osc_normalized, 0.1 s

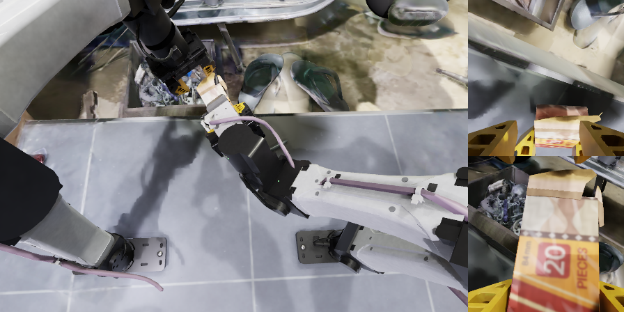R 292 5 258, 86 30 -41, 45 -83 33, 53. L 355 69 316, 7 -28 -96, 47 -84 28, 45. Camera 55 5 719, 30 -3 -95, -4 -100 2

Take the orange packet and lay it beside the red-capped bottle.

[0.000, 0.000, 0.000, 0.000, 0.000, 0.000, -0.06, 0.004, 0.000, -0.003, -0.004, 0.000, -0.001, 0.05]
